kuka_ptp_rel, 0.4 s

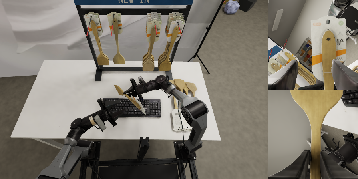R joints 18 108 -77 77 65 15, 282 68 240, -16 91 -38, -49 -40 -77, 15. L joints -11 44 -17 64 -67 -6, 146 90 358, 36 -90 23, -48 -40 -78, 50. Camera -146 24 1016, 51 0 -86, 0 -100 0

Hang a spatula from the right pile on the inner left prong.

R: PTP_REL {A1 1.04, A2 1.14, A3 -1.44, A4 1.06, A5 -0.13, A6 1.33}
R: GRIP(0.0)
L: PTP_REL {A1 -2.06, A2 0.92, A3 -0.41, A4 0.43, A5 0.66, A6 0.90}
L: GRIP(49.7)
